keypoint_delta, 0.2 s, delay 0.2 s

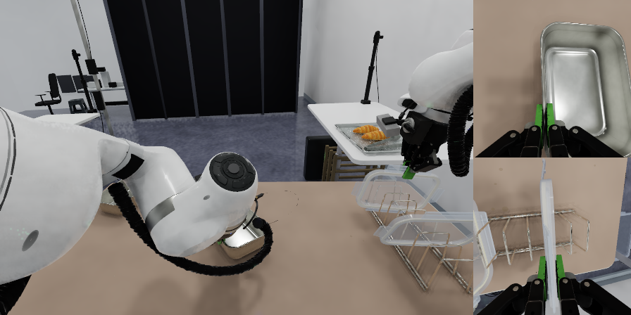R 445 331 564, -7 98 20, 11 -19 98, 13. L -68 451 477, -14 86 50, 85 -15 50, 7. Camera 502, -2 42 91, 100 6 0

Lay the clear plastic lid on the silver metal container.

R500425501501497512498502486 L500500500494501497506499503
